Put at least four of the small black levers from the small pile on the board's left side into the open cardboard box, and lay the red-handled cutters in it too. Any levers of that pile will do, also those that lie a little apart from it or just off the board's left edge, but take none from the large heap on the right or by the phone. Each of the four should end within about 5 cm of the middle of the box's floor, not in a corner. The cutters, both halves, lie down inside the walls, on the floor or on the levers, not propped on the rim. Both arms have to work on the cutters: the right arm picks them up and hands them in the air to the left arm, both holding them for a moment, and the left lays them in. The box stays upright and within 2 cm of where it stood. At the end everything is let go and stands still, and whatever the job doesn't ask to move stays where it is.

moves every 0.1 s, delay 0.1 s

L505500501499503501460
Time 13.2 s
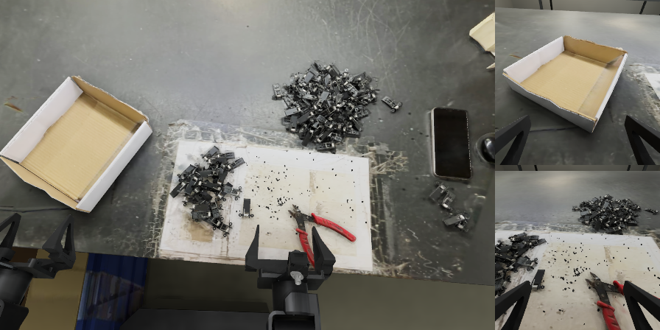C572 R517629262502537593600501497099e525625141 L406626267504535594600497497099e390625147

L514501502498506503460
L518501503497508505460
L522499505497511506461
L526498507498513507477
L528499507497514509492
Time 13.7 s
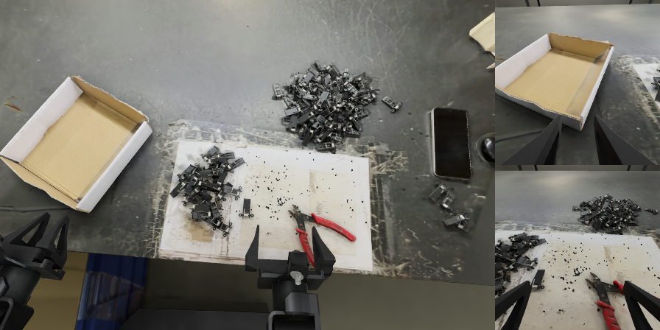C572 R517629262502537593600501497099e525625141 L413626267513538591599503485029e389625150

L531503507495516510500
L532503508495517510500
L531503508495516510500
L532503508495516510500
L533504507495516510500
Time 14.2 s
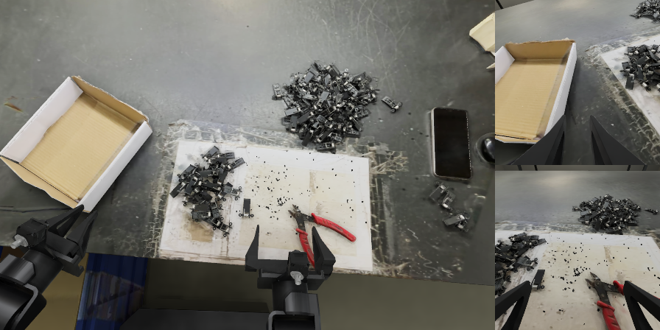C572 R517629262502537593600501497099e525625141 L430626270531549581588517456025e383623163

L531505507495516510500
L531506507495516509500
L531507507495516509500
L530507507494516510500
L530508506494516510500
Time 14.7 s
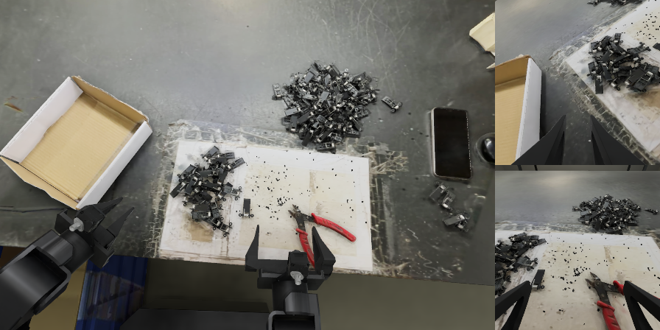C572 R517629262502537593600501497099e525625141 L446627273543561567569526432025e383619179

L530507507495516510500
L531508506494516510500
L533507506494516510500
L536506506495516509500
L540506505494516508500
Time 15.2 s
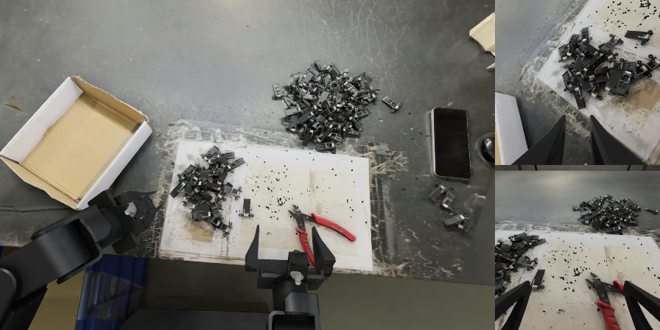C572 R517629262502537593600501497099e525625141 L459629276547573550543531415025e386612197

L539506504493516508500
L537506506494516509500
L537506505494516510500
L537507504494516510500
L537506504494516509500
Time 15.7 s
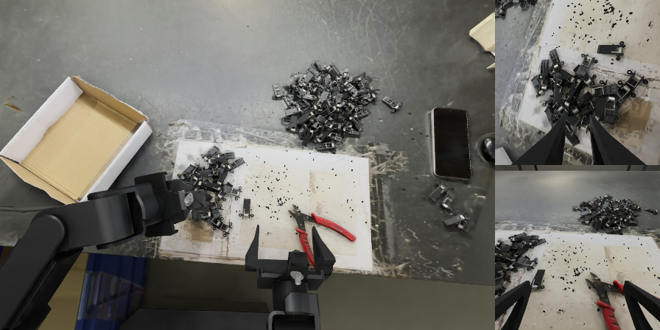C572 R517629262502537593600501497099e525625141 L474631278546583532516528405025e395603213

L534507504494515509500
L530506504495513508500
L520506501496509507500
L513509501497506506500
L512512501497506505500
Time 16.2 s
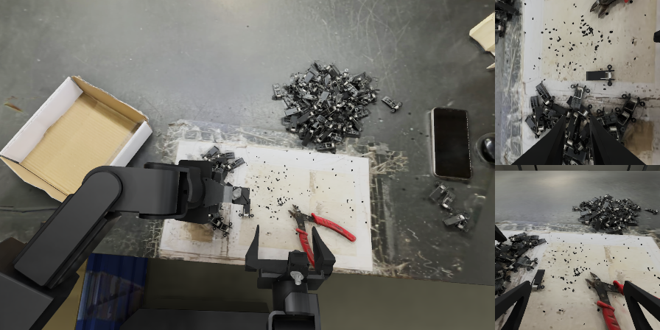C572 R517629262502537593600501497099e525625141 L487633280542589517492523403025e408590226

L512510500497506505500e516478515
L511507499499503504500e512483511
L506508499500502503500
L504510497
L504509499
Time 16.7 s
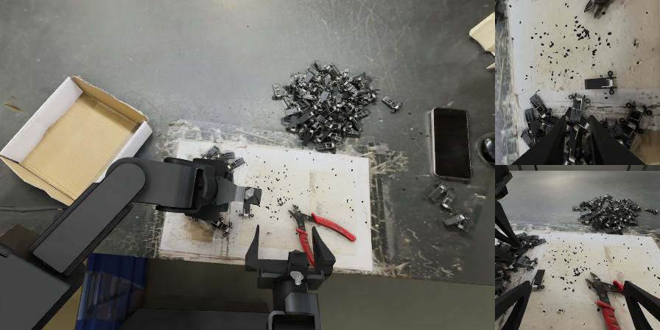C572 R517629262502537593600501497099e525625141 L490638280539591513486520403025e412584230

L507507499
L508505499
L505503498
L504500499
L504499499
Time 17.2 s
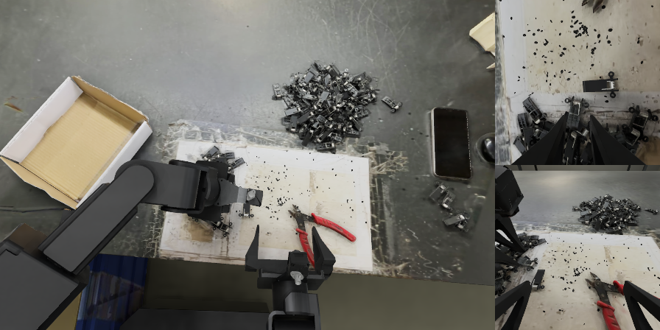C572 R517629262502537593600501497099e525625141 L491640280539591513486520403025e413583230

L504499499
L504499499
L504499499
L502500499
hold
hold
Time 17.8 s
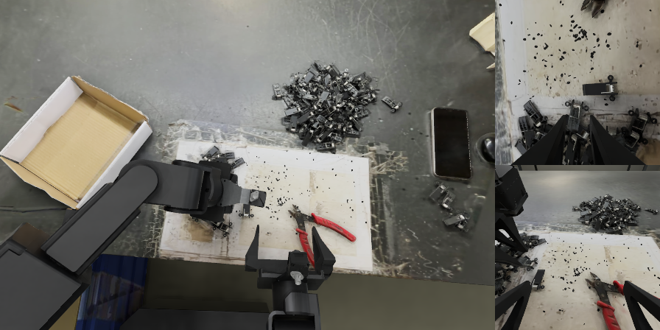C572 R517629262502537593600501497099e525625141 L492640280538591513485520403025e415583230

hold
L500506501
L501511502
L502512501
L502509501
L502507502
L500504502
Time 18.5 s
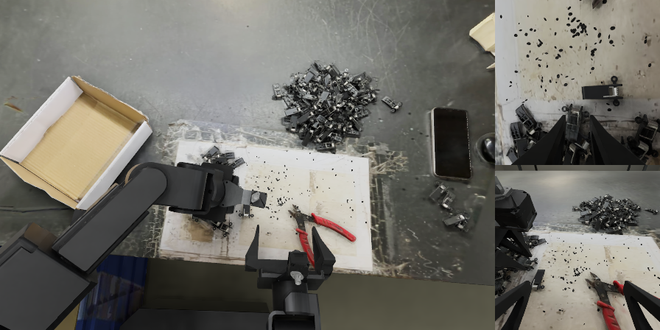C572 R517629262502537593600501497099e525625141 L493644280538592513484520403025e417582231

L501504501
L502505501
L502507501
L502505501
L500502501e501494503
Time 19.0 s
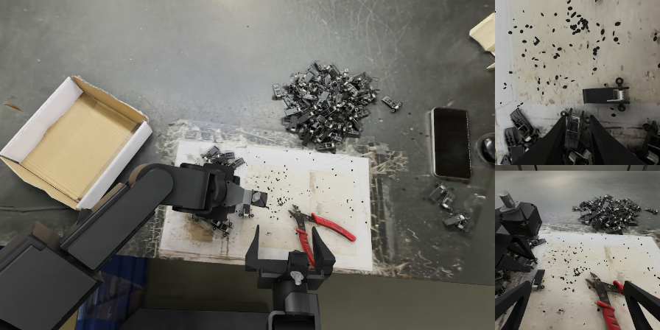C572 R517629262502537593600501497099e525625141 L493647281538592513484520403025e419580231

Le500495503
L497502500
L496501502
L496501502
L497501501
L498501501
hold
L498501501
L498501500
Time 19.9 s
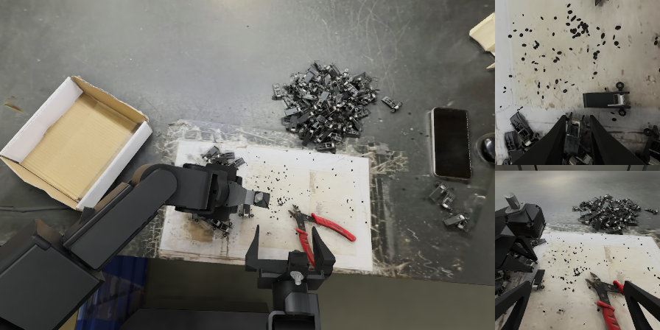C572 R517629262502537593600501497099e525625141 L494647281538592513484520403025e419579232

L498501500500499500475
L499501500500499500475
L499500500500500500485
L499500500500500500485
L499500500500500500485
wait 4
L499491500500499500490
